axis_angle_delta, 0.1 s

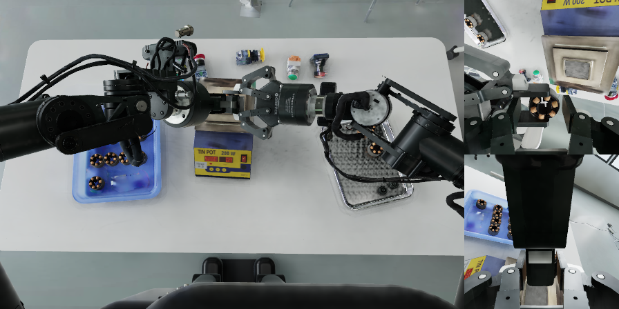R 424 28 239, 22 89 -40, 89 -2 45, 33. L 422 33 242, 40 -45 -80, 22 89 -40, 51. Camera 135 1 859, 28 3 -96, 2 -100 -3

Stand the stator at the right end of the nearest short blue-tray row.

right position: 0.0 0.1 0.1; rotation: 0.88 0.22 -0.41 0.2; gripper: 2.3
left position: 0.1 0.0 -0.1; rotation: -0.67 -0.30 -0.68 0.1; gripper: 2.2
